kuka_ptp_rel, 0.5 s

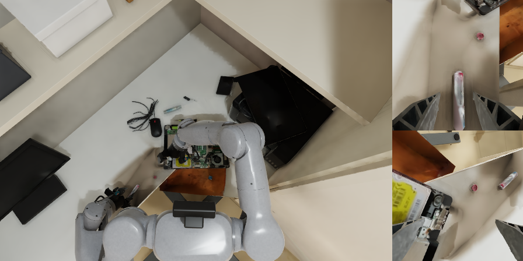R joints -162 100 121 -84 -10 -34 -14, 284 143 77, -35 47 -81, -39 71 58, 82. L joints 164 -74 -132 -134 -3 21 -51, 131 311 54, 46 -28 -84, -53 -85 -1, 39. Camera 67 0 1232, 31 1 -95, 4 -100 1

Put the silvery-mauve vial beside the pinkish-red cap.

R: PTP_REL {A1 0.04, A2 -0.01, A3 -0.01, A4 -0.07, A5 0.00, A6 0.06, A7 0.02}
L: PTP_REL {A1 -1.39, A2 0.37, A3 2.73, A4 1.94, A5 1.64, A6 -0.27, A7 1.10}
L: GRIP(37.8)
